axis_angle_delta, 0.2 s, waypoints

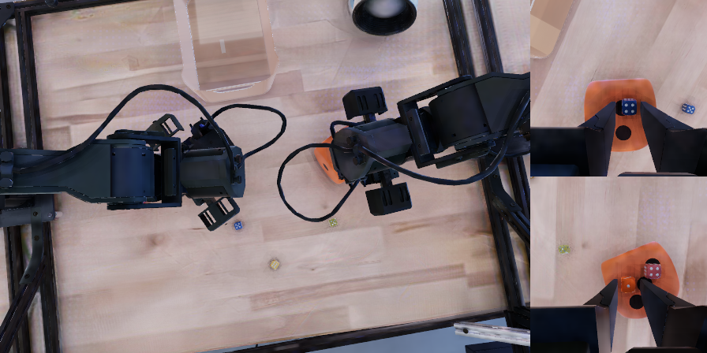R -38 -156 102, -2 26 -97, 100 7 0, 22. L -20 91 99, 12 -21 -97, -89 -46 -1, 22. Camera -97 -2 703, 9 0 -100, -14 -99 -1

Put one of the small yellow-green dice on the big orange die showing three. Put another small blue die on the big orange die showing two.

right position: -0.6 0.0 1.8; rotation: -0.75 0.27 0.61 0.4; gripper: 2.2
left position: -1.0 0.2 1.7; rotation: -0.26 -0.20 0.94 0.5; gripper: 2.2
